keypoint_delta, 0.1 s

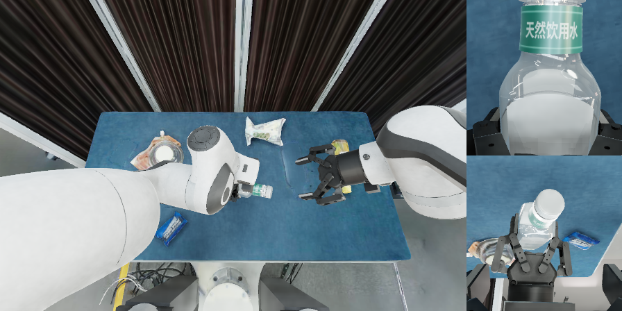R 182 536 168, -71 71 1, -2 0 -100, 85. L 24 690 190, 25 97 -4, -26 3 -97, 56. Camera 794, 1 92 40, 100 -1 0

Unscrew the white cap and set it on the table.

R471502502501500502499501502 L473492497541490535517492459
